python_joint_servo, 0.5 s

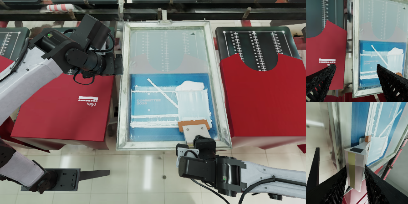R joints 81 85 44 -41 36 -17, 137 -169 61, 60 1 -80, 80 8 60, 40. L joints -35 108 104 -64 -5 -37, 374 164 194, 37 -14 -92, 2 -99 16, 93. Camera 49 2 714, 36 1 -93, 1 -100 -1
right.servo_j([1.419, 1.489, 0.777, -0.722, 0.629, -0.292])
right.gripper.move(0.040)
left.servo_j([-0.605, 1.876, 1.815, -1.110, -0.093, -0.639])
left.gripper.move(0.093)

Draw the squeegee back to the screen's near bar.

right.servo_j([1.476, 1.528, 0.750, -0.692, 0.716, -0.158])
right.gripper.move(0.000)
left.gripper.move(0.094)
